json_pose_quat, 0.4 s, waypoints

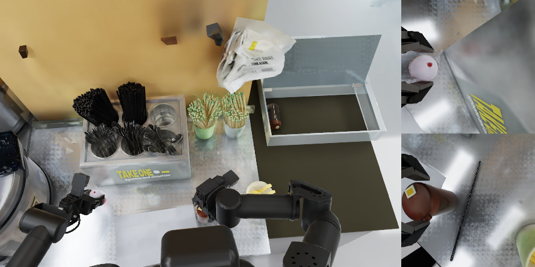R 305 -25 87, -10 14 -98, -81 -59 0, 69. L 400 387 69, 52 -24 -82, -41 -91 0, 52. Camera -28 -10 1388, 45 -2 -89, -7 -100 -1
{"right": {"position": [0.305, -0.025, 0.087], "rotation": [0.039, -0.888, 0.451, 0.077], "gripper": 0.069}, "left": {"position": [0.400, 0.387, 0.069], "rotation": [0.065, 0.932, -0.202, 0.294], "gripper": 0.052}}

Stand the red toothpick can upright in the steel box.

{"right": {"position": [0.304, -0.026, 0.086], "rotation": [0.039, -0.888, 0.451, 0.079], "gripper": 0.018}, "left": {"position": [0.402, 0.388, 0.070], "rotation": [0.062, 0.932, -0.200, 0.294], "gripper": 0.000}}
